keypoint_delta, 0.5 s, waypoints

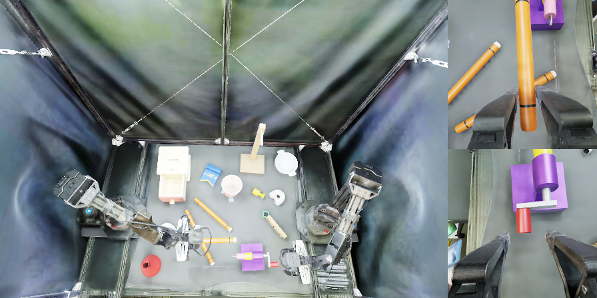R 266 1086 32, -63 78 -3, -2 2 100, 39. L -71 1046 112, 63 77 0, 3 -3 -100, 19. Camera 1225, 2 89 45, 100 -3 0

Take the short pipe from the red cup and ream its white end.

R500504496499499497497497506 L463568435500501524501498486
